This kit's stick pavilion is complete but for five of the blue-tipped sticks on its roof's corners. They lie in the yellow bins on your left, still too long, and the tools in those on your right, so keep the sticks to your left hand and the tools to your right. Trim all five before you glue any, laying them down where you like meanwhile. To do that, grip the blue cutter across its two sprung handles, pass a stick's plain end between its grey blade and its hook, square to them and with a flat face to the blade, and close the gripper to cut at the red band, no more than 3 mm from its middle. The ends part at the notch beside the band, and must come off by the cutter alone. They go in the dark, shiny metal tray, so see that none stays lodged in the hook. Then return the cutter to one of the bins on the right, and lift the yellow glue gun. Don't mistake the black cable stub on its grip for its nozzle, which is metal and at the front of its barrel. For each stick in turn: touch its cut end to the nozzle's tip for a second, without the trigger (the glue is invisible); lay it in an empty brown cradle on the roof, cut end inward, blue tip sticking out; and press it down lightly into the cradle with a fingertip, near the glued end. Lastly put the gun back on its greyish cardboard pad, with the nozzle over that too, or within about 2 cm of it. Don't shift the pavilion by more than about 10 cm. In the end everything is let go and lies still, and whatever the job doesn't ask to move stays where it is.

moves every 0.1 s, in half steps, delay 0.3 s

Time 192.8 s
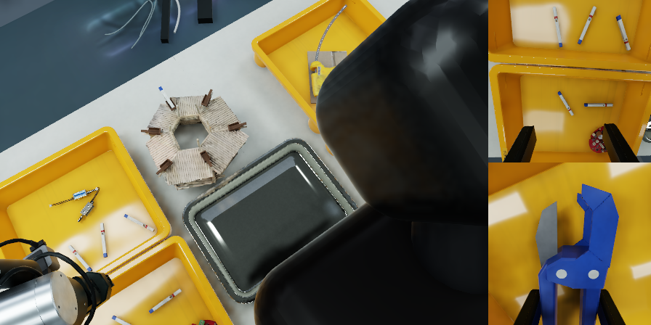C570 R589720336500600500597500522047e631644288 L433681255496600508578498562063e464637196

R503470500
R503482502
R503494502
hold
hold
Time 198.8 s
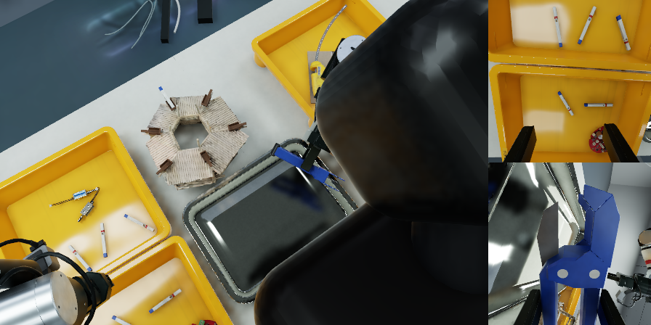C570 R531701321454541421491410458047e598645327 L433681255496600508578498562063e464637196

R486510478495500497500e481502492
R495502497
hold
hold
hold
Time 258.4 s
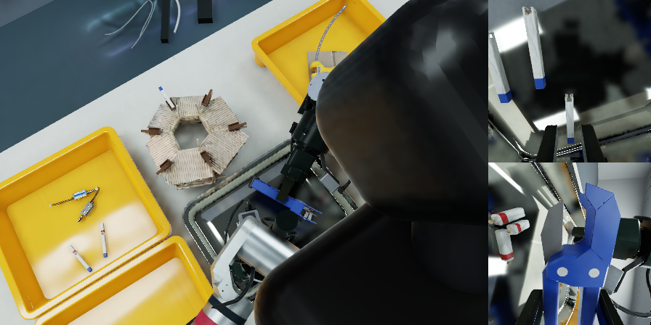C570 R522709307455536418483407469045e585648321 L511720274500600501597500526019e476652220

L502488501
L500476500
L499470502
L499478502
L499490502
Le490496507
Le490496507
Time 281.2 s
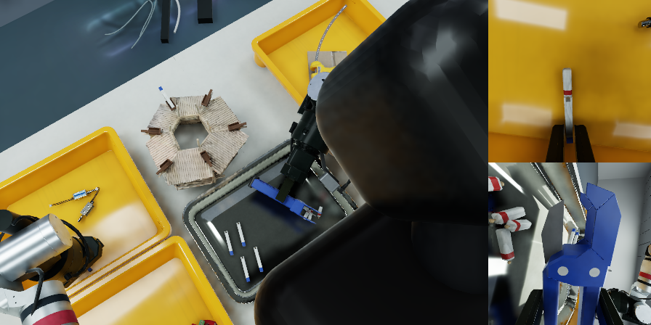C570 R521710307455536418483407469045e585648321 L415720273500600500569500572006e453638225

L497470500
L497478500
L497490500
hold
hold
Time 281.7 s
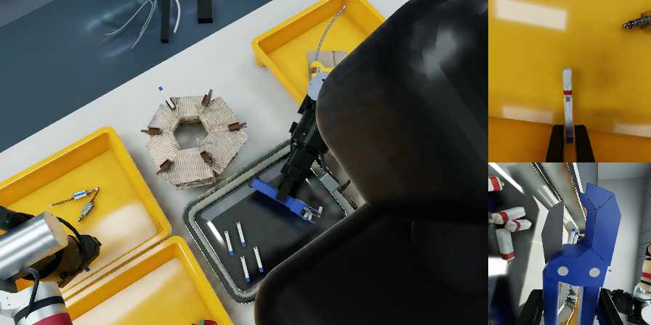C570 R521710307455536418483407469045e585648321 L415715273500600500570500572006e453637223

hold
L504496505500502500495e500498500
L515488520500510503495e499498502
L536480540499522504495e498498503
L556472556501532506495e497498508
L577466564501538506495e497496508
L598464559500542507495e494496508
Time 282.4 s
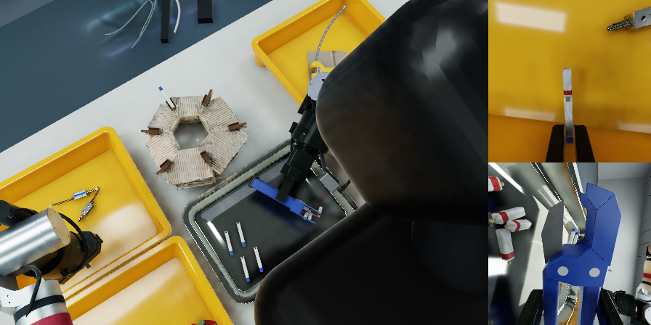C570 R521710307455536418483407469045e585648321 L417713276499600500573501568006e452636223

L616462550501548506495e495496507
L631464536502550504495e495496507
L635466520500550503495e494496508
L636468501500548503495e494496508
L627468487502544501495e495496507
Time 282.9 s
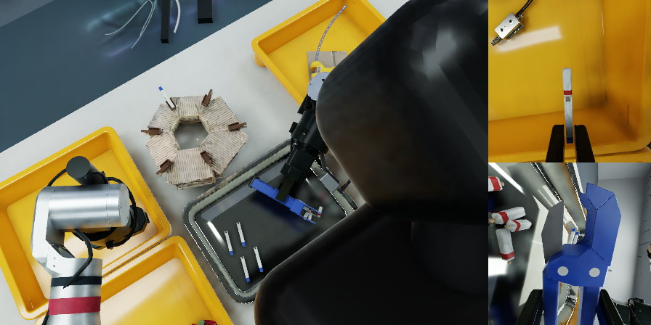C570 R521710307455536418483407469045e585648321 L442704289495600502593504538006e451636224

L612470474500540497495e497496505
L590474470500532497495e497496505
L567482474501524498495e496496502
L539490483500516500495e499498502
L515494493500506500495e499500502
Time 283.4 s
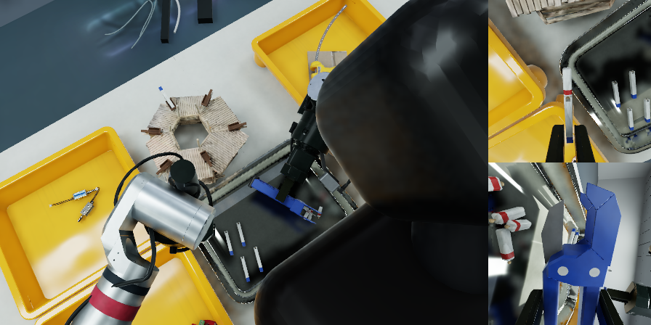C570 R521710307455536418483407469045e585648321 L474696287496600504600504500006e450635226

L503498500
hold
hold
hold
L510508500501504498495e507506497
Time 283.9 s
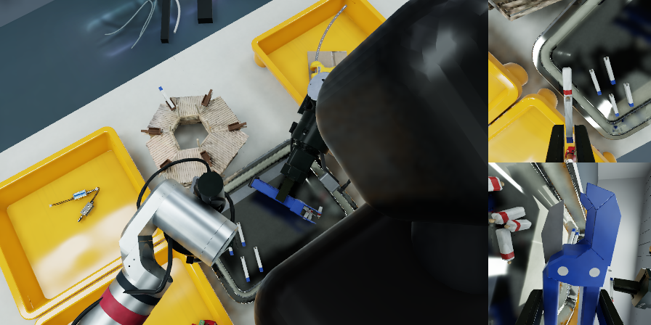C570 R521710307455536418483407469045e585648321 L481694284497600505600503491006e451635226

L537530499503512495495e524524490
L573556498508520489495e549546479
L605574493510526485495e571558465
L626574488513530485495e590562456
L641564487518532485495e602556450
L639548488519530487495e605544449
L626532491517526490495e597530456
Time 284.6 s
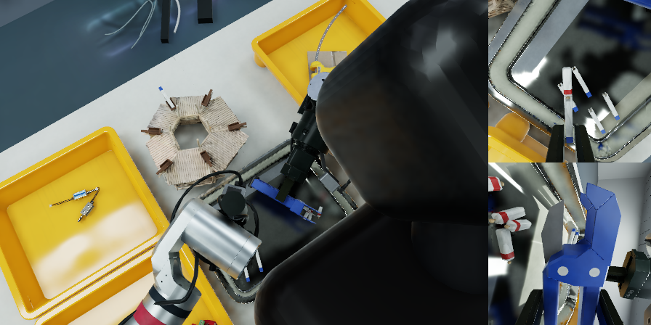C570 R521710307455536418483407469045e585648321 L497705284505599513597498474006e461643220

L597518495515520493495e580518466
L561506497511512495495e549508479
L525502496e520502492
L508502499
hold
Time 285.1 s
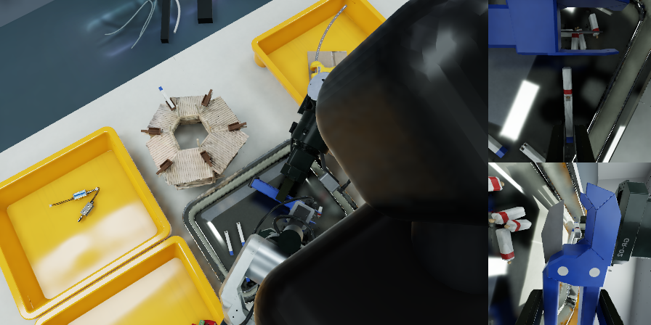C570 R521710307455536418483407469045e585648321 L526714283518595526587497452006e483652210

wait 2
L511496520e508508520
L528486554502502501495e520518555
L534480563504504501495e521518564
L519486535e512508535
L503498507
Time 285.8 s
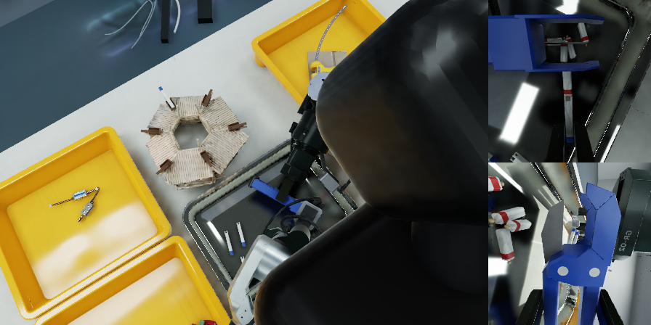C570 R521710307455536418483407469045e585648321 L529714286518595527587497451006e486653211

hold
hold
hold
R500500500500500500460
R500500500500500500460
R500500500500500500468
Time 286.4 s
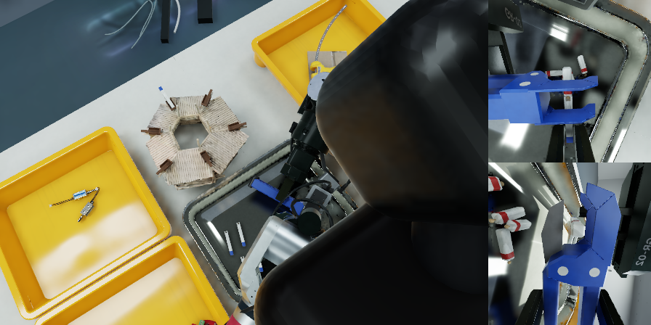C570 R521710307455536418483407469045e585648321 L533712292519594528586498449006e489655218

R502502501501500498473
R502502501501500498473
R500502500500500500473
R503502500500500500516
R503502500500500500516
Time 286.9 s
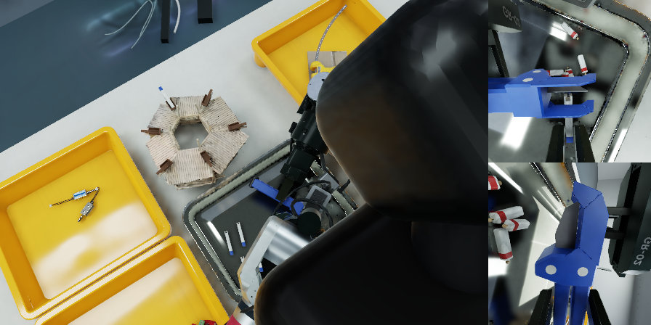C570 R521709307455536418483407469028e585648321 L533712292519594528586498449006e489655218

R501500498500500500513
hold
hold
hold
hold
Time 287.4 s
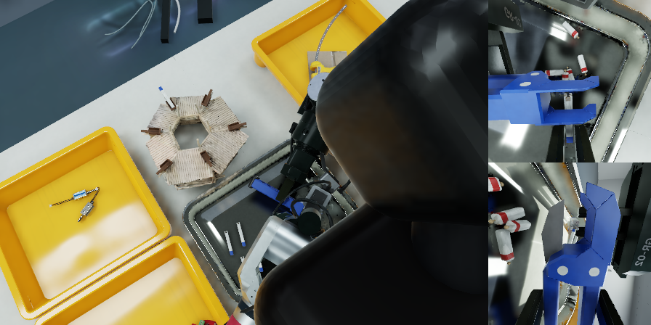C570 R521710307455536418483407469045e585648321 L533712292519594528586498449006e488655217

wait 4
L490502486e494496484
L476506458e483488454
L471510448e480484445
L483506468e489490470
L496500492
hold
hold
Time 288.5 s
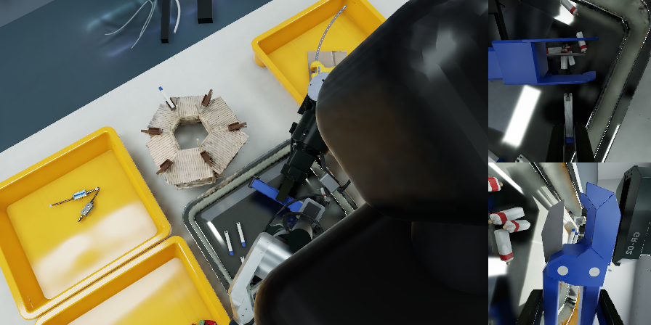C570 R521709307455535418483407469045e585648321 L529713285519594528586498449006e486653211

hold
R508492516500502500500e514498505
R536470550502506501500e542492520
R569442583502506501500e577484537
R595420591e594470544
R601408576501496498500e595462543
R589416551501494498500e582460533
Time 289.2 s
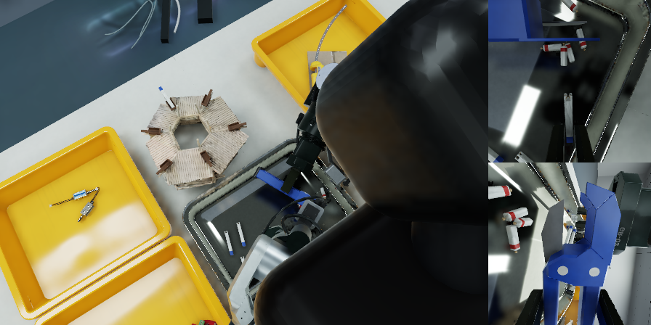C570 R526705314453535419482406470045e591647323 L529713285519594528586498449006e486653210

R558444526501494498500e554472521
R527480507e521488508
R506496499
hold
hold
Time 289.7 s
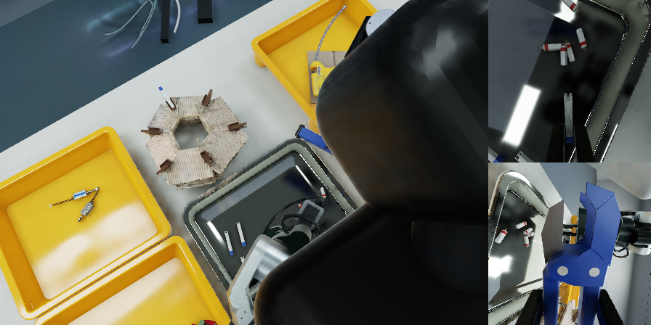C570 R545686328455536418482407469045e610640331 L529713285519594528586498449006e486653210

hold
R504504501504498501500e503500500
R518514503515492503500e513496499
R535528505530484506500e526492498
R551540507543474508500e538488495
R563544508552464513500e546484493
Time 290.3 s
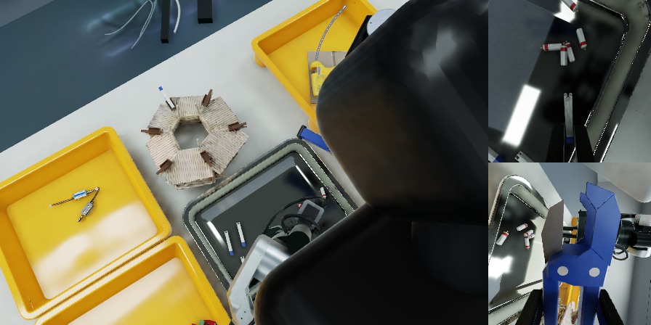C570 R547686328456537418484407466045e611639331 L529713285519594528586498449006e486653210

R571544514558454514500e552478493
R578542521563446515500e557474492
R578534525564436516500e559470490
R575524526560430516500e556466490
R565512526556426515500e553462491
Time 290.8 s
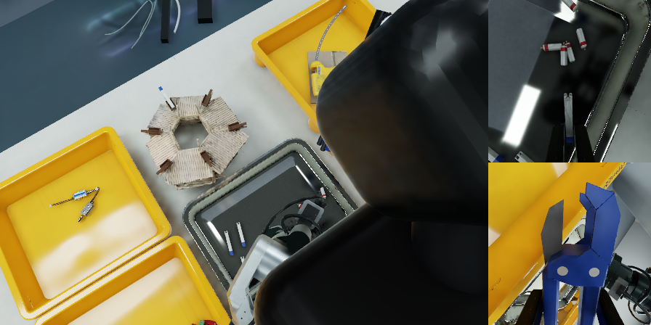C570 R562697330475568432511432428045e622635330 L529713285519594528586498449006e486653210

R553502525551426514500e547462492
R539494520544428514500e542464493
R527488514536434511500e533466494
R517486510529444508500e527472497
R510486507521458505500e518478498
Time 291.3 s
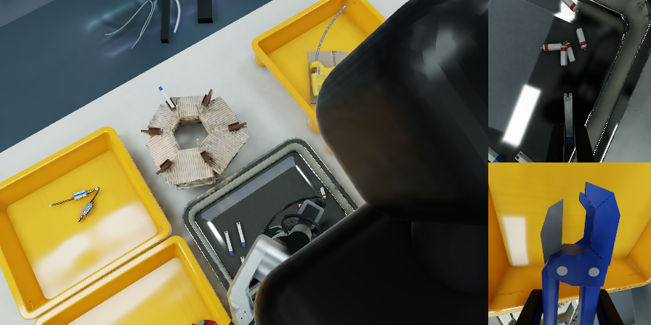C570 R578701337497594467569478431045e635626328 L529713285519594528586498449006e486653210

R505492503512476504500e510486500
R502496501504492501500e503494500
hold
hold
R498500503
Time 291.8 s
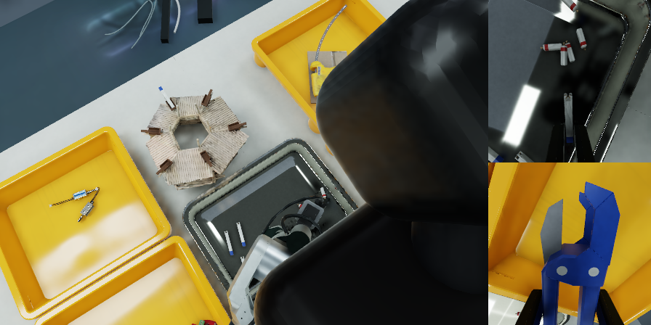C570 R581698339500599485591494460045e641620327 L529713285519594528586498449006e486653210

R498500503
hold
R502506501502494501500e501500498
R507520500505482503500e503498495
R517538497508470503500e509498491
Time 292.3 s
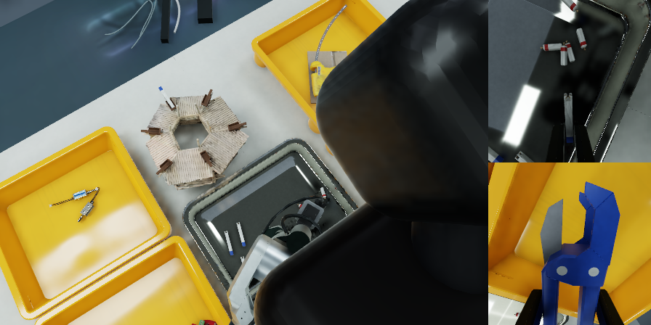C570 R582698339501599486591494460045e641620327 L529713285519594528586498449006e486653210

R526552494510458503500e511496488
R530556489513448502500e513496485
R533554484512446501500e513494485
R531548480509450501500e512494486
R527538482506458502500e511494488
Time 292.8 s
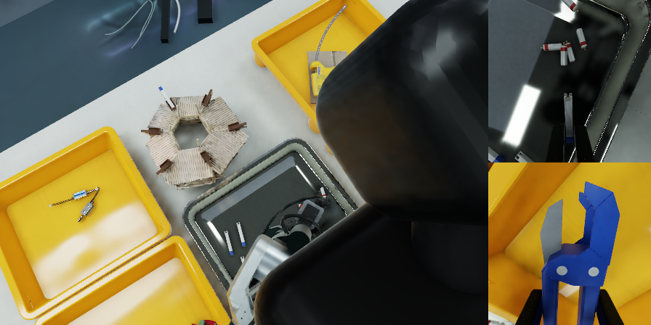C570 R584706339500600494599499486045e642620325 L529713285519594528586498449006e486653210

R518522485503474500500e507496493
R509508494501490498500e502498497
hold
hold
hold
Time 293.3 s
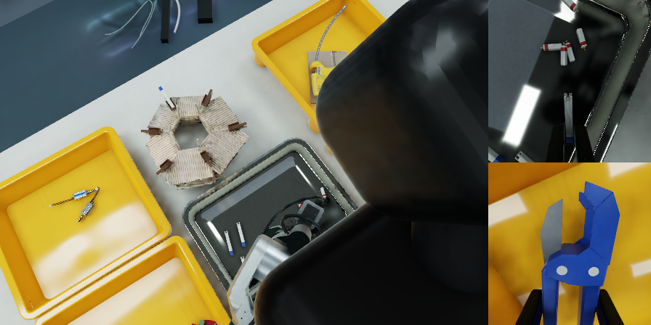C570 R590715335500600500598500522045e644619322 L529713285519594528586498449006e486653210

hold
R502514501
R502524501
R498524499
R496516499
R497510500
R497506500
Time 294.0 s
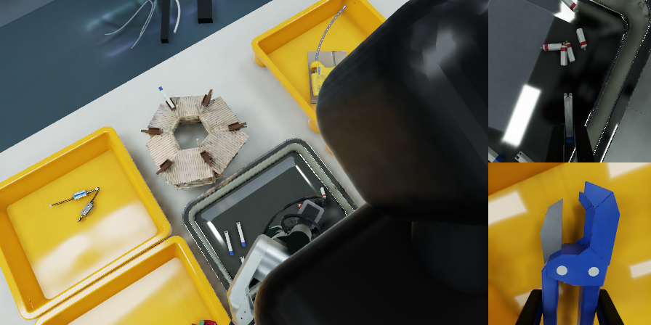C570 R591718335500600500597500523045e644620322 L529713285519594528586498449006e486653210

R497504500
R498502499500500500519
R498502499500500500519
R498500499499500502510
hold
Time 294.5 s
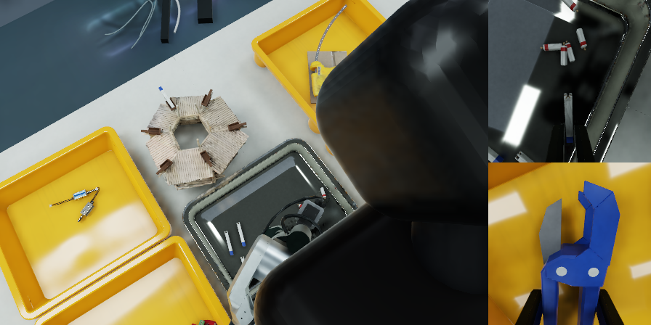C570 R590720335500600500597500523049e643622321 L529713285519594528586498449006e486653210

hold
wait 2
R500488500
R500476500
R498472499
R501472498
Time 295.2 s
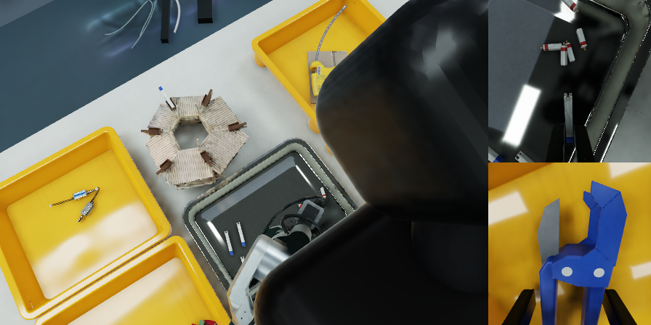C570 R590720335499600500597501523062e643621321 L529713285519594528586498449006e486653210

R501470498
R500470500
R498474499
R500488497
R501496498
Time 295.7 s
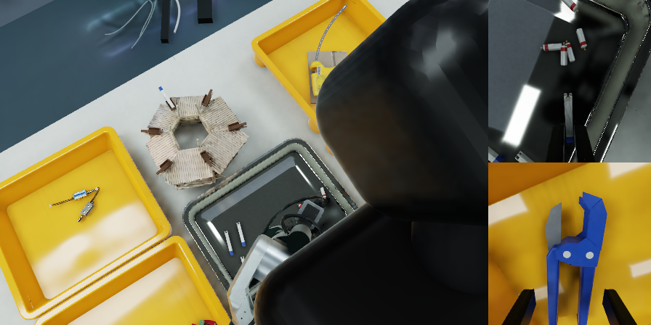C570 R590713336499600500597501523062e645617323 L529713285519594528586498449006e486653210

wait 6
R499500502e500502500
R495500507501492498500e495502507
R491500516500480497500e487502518
R486500527500472497500e482502526
R485498538500466497500e477500533
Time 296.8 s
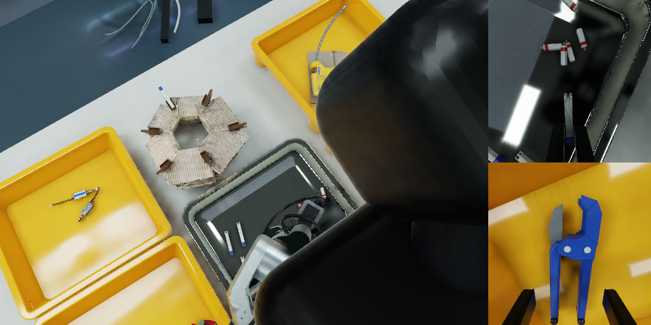C570 R590710336500600500597500524062e645615324 L529713285519594528586498449006e486653210

R482494543499460494500e472498539
R479488551499458494500e467494543
R474484558501456496500e466490545
R475480563501454496500e463486545
R475474563499452494500e463484542
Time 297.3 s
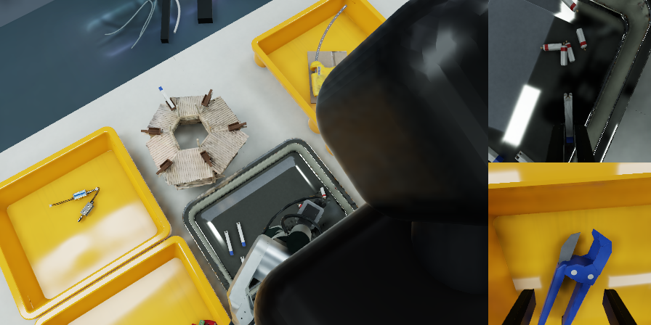C570 R586709343503600499585498552062e640615332 L529713285519594528586498449006e486653210

R477470564499454494500e464480541
R475466563501458496500e465476539
R477464560501462496500e469476534
R479464554500466497500e470476528
R481466548500470497500e475478524
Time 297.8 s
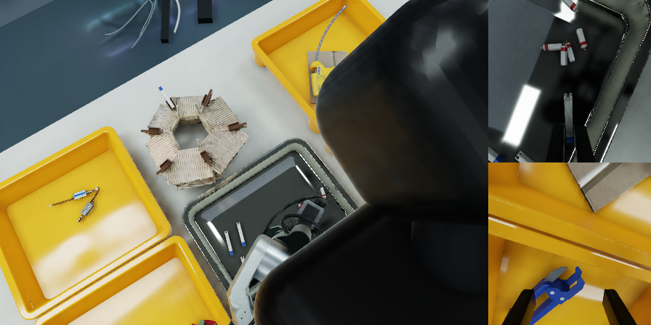C570 R580703358508600500555496583062e631611342 L529713285519594528586498449006e486653210

R484470540500476497500e479482519
R488478531501482498500e485486514
R495486518501490498500e491490509
R498494506e498496503
hold
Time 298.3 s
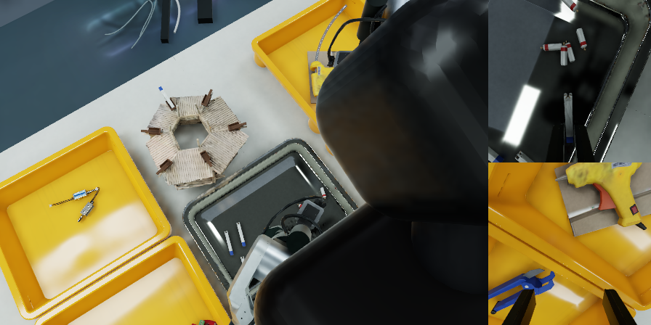C570 R576695370510599502530496595062e625606349 L529713285519594528586498449006e486653210

hold
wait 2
R499502504e497502500
R496508512500494500500e493506503
R491518520499486502500e485512504
R485526531499482502500e477516505
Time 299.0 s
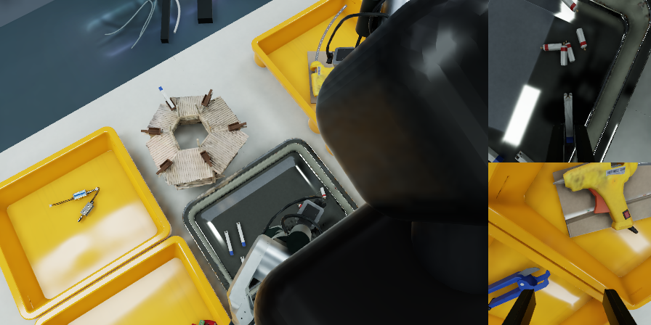C570 R575694372511599502527495596062e624605350 L529713285519594528586498449006e486653210

R485530538500478500500e470520508
R484532543501474498500e465522507
R484534547501470498500e460522508
R484534550502468497500e457520509
R485532548503468495500e455518508
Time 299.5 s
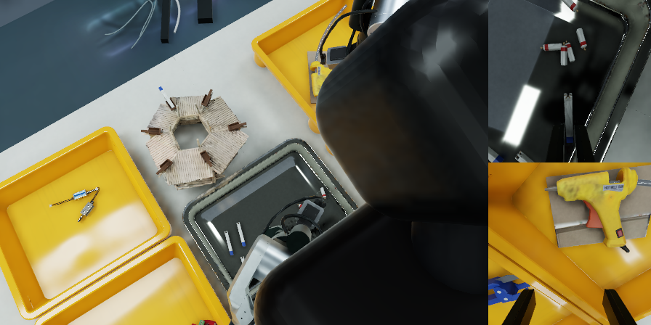C570 R573699379510599503511496599062e618609351 L529713285519594528586498449006e486653210

R487528547503468495500e454516507
R488522545502468494500e457514506
R490518542503472492500e458512504
R490514535503476495500e466508503
R493508527502482497500e476506503
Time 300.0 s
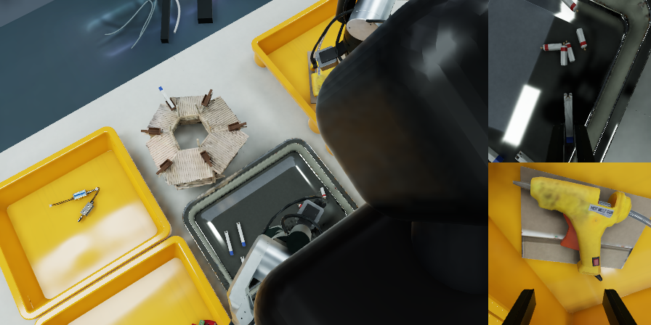C570 R570707392513599508480494598062e608613353 L529713285519594528586498449006e486653210

R496504517502490497500e484504501
R497502505e493502500
hold
hold
hold
